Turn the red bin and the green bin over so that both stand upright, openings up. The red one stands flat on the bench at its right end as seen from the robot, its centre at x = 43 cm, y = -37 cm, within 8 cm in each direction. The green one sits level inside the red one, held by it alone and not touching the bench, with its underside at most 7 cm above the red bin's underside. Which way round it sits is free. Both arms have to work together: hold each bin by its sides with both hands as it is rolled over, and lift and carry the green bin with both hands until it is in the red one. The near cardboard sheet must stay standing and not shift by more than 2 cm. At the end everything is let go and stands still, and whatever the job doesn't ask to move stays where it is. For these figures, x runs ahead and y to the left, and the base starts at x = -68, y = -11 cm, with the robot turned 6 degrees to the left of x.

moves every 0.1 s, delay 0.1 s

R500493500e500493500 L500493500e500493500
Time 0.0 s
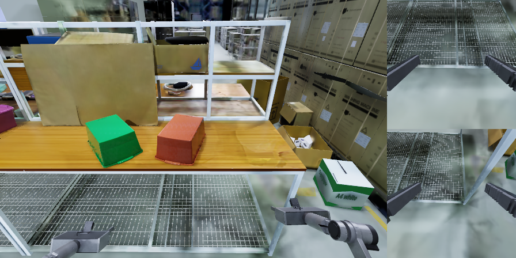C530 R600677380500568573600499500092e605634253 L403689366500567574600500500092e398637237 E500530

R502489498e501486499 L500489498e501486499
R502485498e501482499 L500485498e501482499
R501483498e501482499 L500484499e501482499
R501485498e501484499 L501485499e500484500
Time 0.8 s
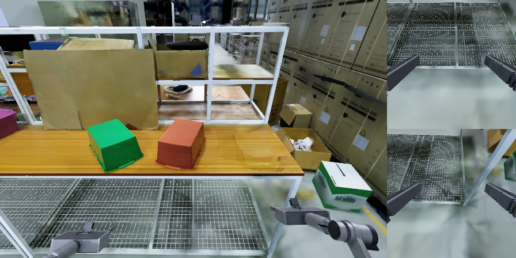C530 R600677380500568573600499500092e605635253 L403689366500567574600500500092e396638237 E500530

Re500499500 Le501499500
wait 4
R491492495500497499500 L505491500500504500500
R483484491500494499500 L510482500500508500500
R478480487500492499500 L512477501500511500492
R474478485500491499500 L514474501499512500492
R469473482500489498500 L518468501499515500489
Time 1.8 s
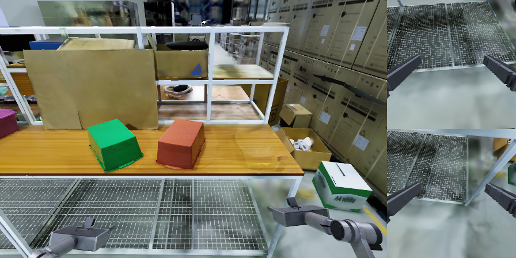C530 R591669375493568573599497512092e606636251 L409680365511568573599500485086e387635240 E500530

R465468479500487497500 L521463501500517500492
R461465477500485498500 L522459501500518501489
R458463476500484498500 L523456501499520501491
R457463476500485497500 L524456502499521500488
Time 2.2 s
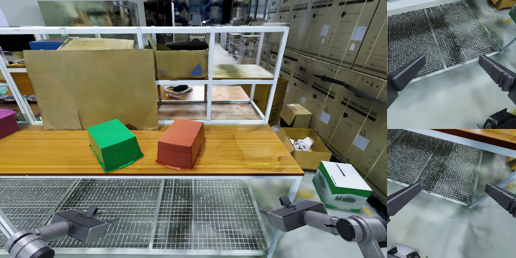C530 R574655365480569570594494534092e606635252 L419663365531569566590500457073e371627250 E500530

R457464476500485497500 L524457502500520500490
R456466475501484498500 L524459502500521501487
R454468474501483498500 L525460501500522501490
R453470473501483497500 L526461502500521500487
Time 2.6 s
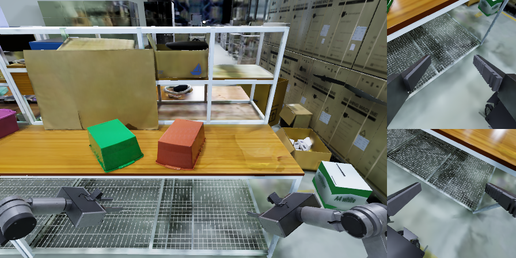C530 R555640353466569564583490555092e604634259 L430646365550570552571501430057e359614267 E500530

R452471473501483497500 L527463502500522500490
R451473473501482497500 L528465502500523500487
R451475472502482498500 L528466502500523500489
R453477473502483498500 L528468501500522500487
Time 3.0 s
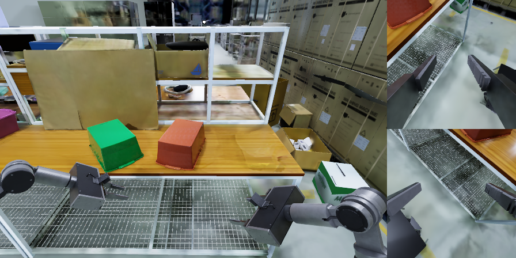C530 R533629341453570554564485575092e597630269 L442632365564571531543501410041e360601283 E500530

R455479474501483498500 L527470501500521500490
R461482478501486498500 L523474501500518500490
R467485481501488498500 L520478501500515500493
R472487484501490499500 L516482501500513500492
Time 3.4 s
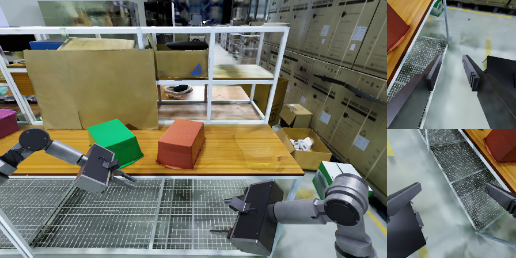C530 R516621331445571544546482587092e588626277 L451622366569571511516500401028e367591297 E500530

R476488486501491499500 L514483500500511500494
R487493493501495500500 L508490500500506500500
R497498499 L503497501
L500500500
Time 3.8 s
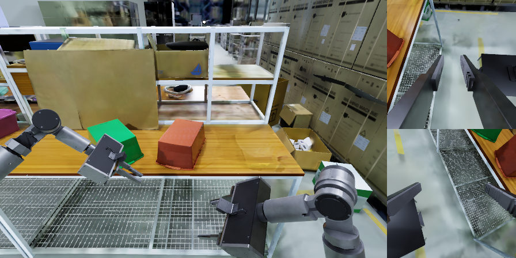C530 R510618327441570540538481590092e584624280 L455618366570571505506500400023e373587303 E500530

hold
hold
E450610
E450610
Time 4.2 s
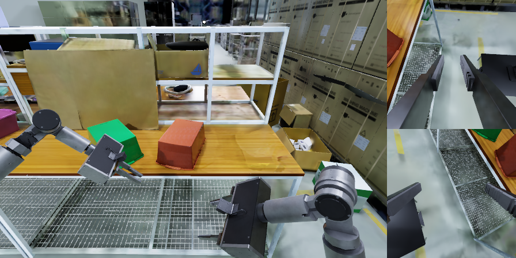C535 R504617327439571537533481592092e581623284 L448617363570571508512500401023e369585295 E499533

E482564
E499515
hold
hold
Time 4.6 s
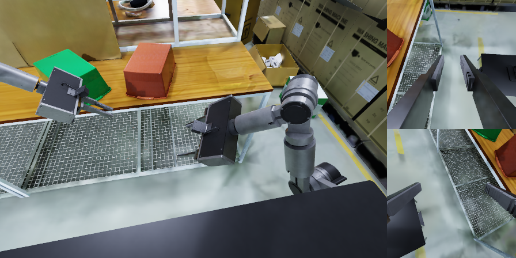C552 R494612326435571529522481596092e575618293 L433612355569571516523500403023e363580279 E490552

B505499500
B510498501
B515497502
B517496502
B518495502
B517495502
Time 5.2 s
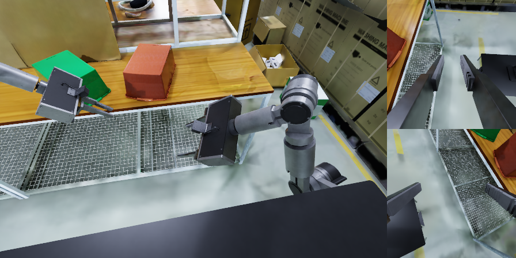C552 R494612326435571529522481596092e575618292 L433612355569571516523500403023e363580278 E490552

B517495502
B517495503
B518496503
B518496503
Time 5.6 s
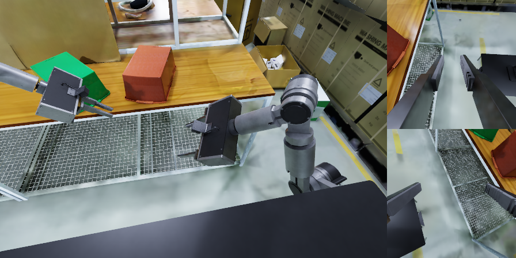C552 R494612326435571529522481596092e575618292 L433612355569571516523500403023e363580279 E490552

B518496503
B518495503
B517495502
B517495502
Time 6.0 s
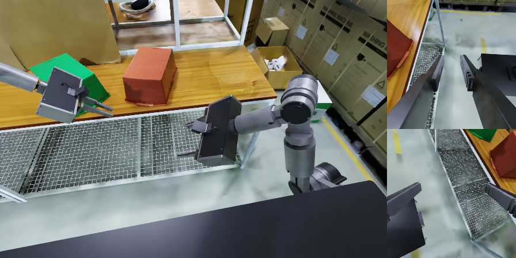C552 R494612326435571529522481596092e575618292 L433612355569571516523500403023e363580278 E490552

B517495503
B517496503
B518496503
B518496503
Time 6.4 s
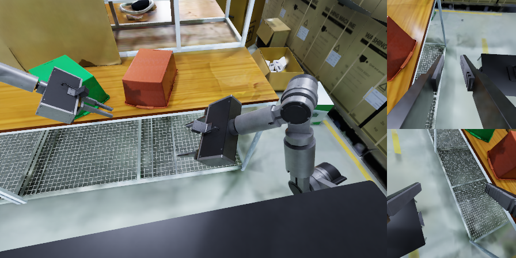C552 R494612326435571529522481596092e575618292 L433612355569571516523500403023e363580279 E490552

B518495502
B518495502
B517495503
B517495503
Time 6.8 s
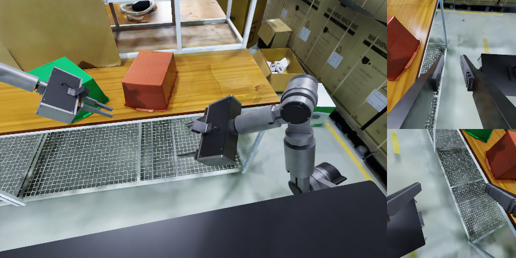C552 R494612326435571529522481596092e575618292 L433612355569571516523500403023e363580278 E490552

B517496503
B517496503
B518496503
B518495503
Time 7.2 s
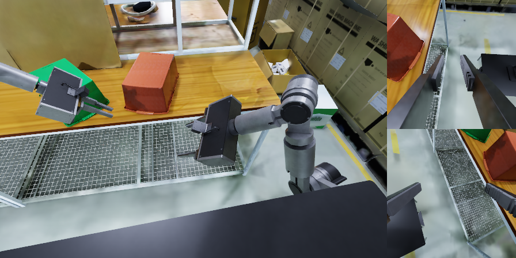C552 R494612326435571529522481596092e575618292 L433612355569571516523500403023e363580279 E490552

B518495502
B518495502
B517495503
B517495503
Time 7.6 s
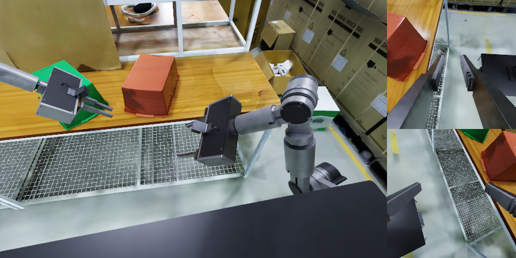C552 R494612326435571529522481596092e575618292 L433612355569571516523500403023e363580278 E490552

B517496503
B517496503
B518496503
B518495503
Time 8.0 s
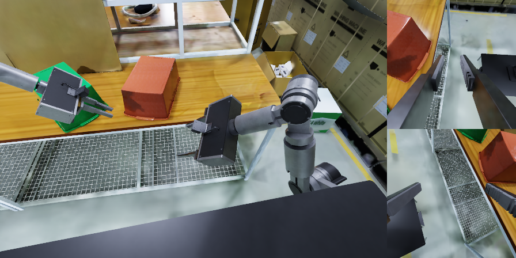C552 R494612326435571529522481596092e575618292 L433612355569571516523500403023e363580279 E490552

B518495502
B517495502
B517495502
B517496503
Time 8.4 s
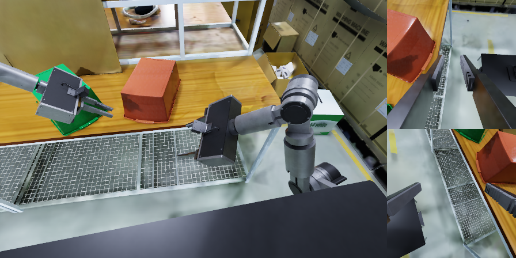C552 R494612326435571529522481596092e575618292 L433612355569571516523500403023e363580279 E490552

B517496503
B518496503
B518495503
B518495503
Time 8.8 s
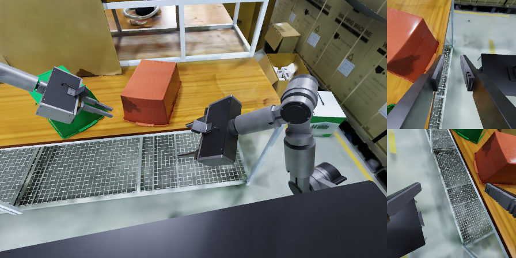C552 R494612326435571529522481596092e575618292 L433612355569571516523500403023e363580279 E490552

B518495503
B517495503
B517495502
B517496502
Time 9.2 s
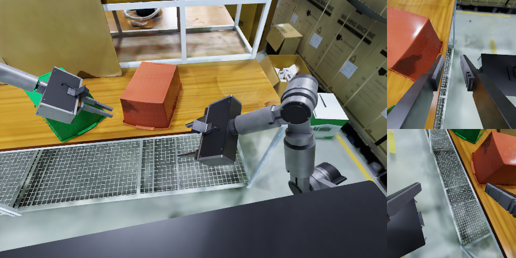C552 R494612326435571529522481596092e575618292 L433612355569571516523500403023e363580279 E490552

B517496502
B518496503
B518495503
B518495503
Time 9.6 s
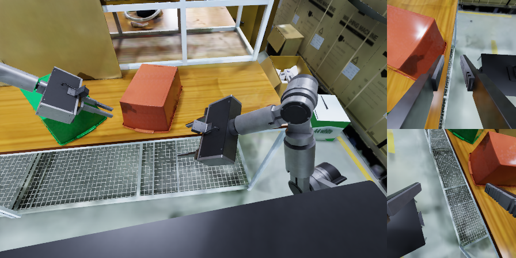C552 R494612326435571529522481596092e575618292 L433612355569571516523500403023e363580279 E490552

B517495503
B517495503
B517496503
B517496503
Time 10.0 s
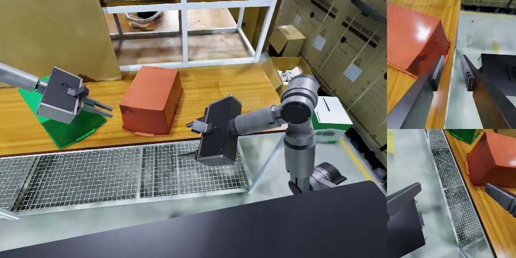C552 R494612326435571529522481596092e575618292 L433612355569571516523500403023e363580279 E490552

B518496502
B518495502
B518495503
B517495503
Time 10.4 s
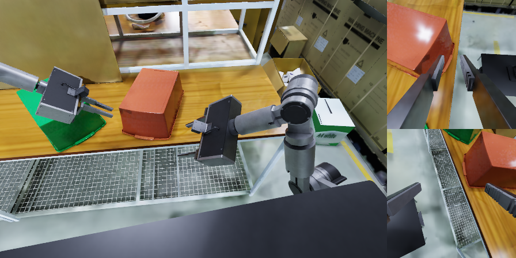C552 R494612326435571529522481596092e575618292 L433612355569571516523500403023e363580278 E490552

B517495503
B517496502
B517496502
B518496503
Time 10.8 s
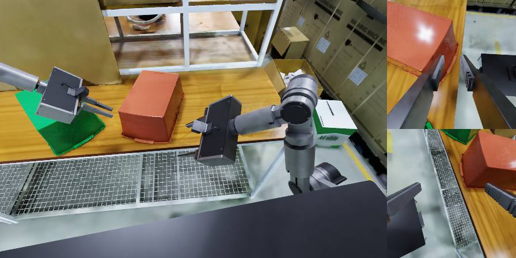C552 R494612326435571529522481596092e575618292 L433612355569571516523500403023e363580278 E490552

B518495503
B518495503
B517495503
B517495502
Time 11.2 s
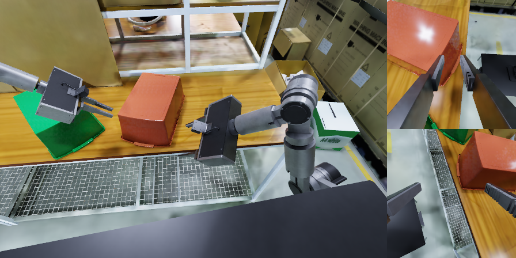C552 R494612326435571529522481596092e575618292 L433612355569571516523500403023e363580279 E490552

B517495502
B517495503
B518496503
B518496503
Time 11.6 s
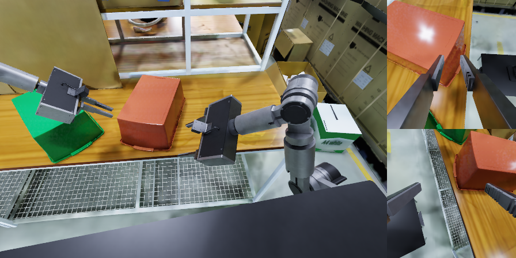C552 R494612326435571529522481596092e575618292 L433612355569571516523500403023e363580279 E490552

B518496503
B517495503
B517495503
B517495502
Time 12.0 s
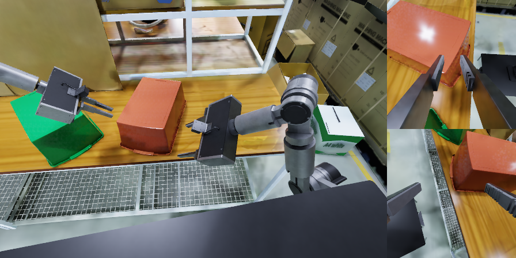C552 R494612326435571529522481596092e575618292 L433612355569571516523500403023e363580279 E490552

B517496502
B518496503
B518496503
B518495503
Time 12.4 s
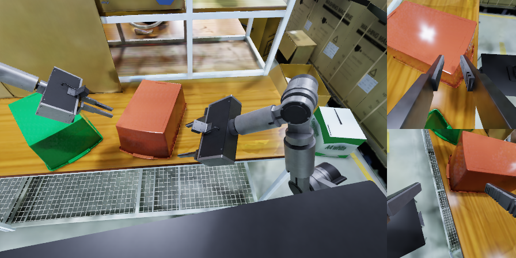C552 R494612326435571529522481596092e575618292 L433612355569571516523500403023e363580279 E490552

B518495503
B517495502
B517495503
B517495503
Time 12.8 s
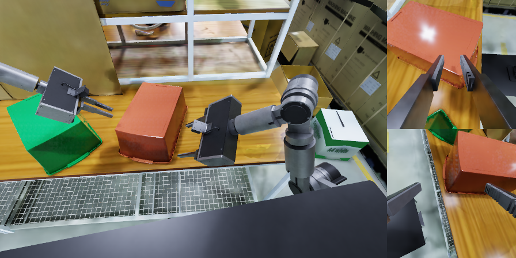C552 R494612326435571529522481596092e575618292 L433612355569571516523500403023e363580278 E490552

B517495503
B517496503
B518496503
B518496502
